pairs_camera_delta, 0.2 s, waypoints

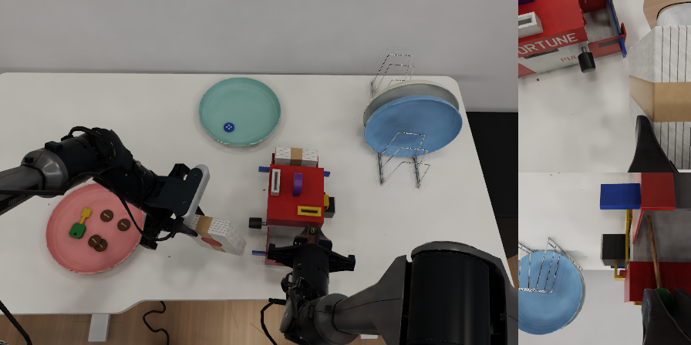R 97 114 753, 14 -43 89, -99 -13 9, 14. L -113 87 706, 49 51 70, -29 86 -42, 28. Camera 854, 2 -44 -90

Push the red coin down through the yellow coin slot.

R: position x=+6 y=+3 z=+5 rotation rx=-0.1 ry=+0.6 rz=-0.3 grip=-14 | L: rotation rx=+0.1 ry=+0.0 rz=+0.0 grip=-11
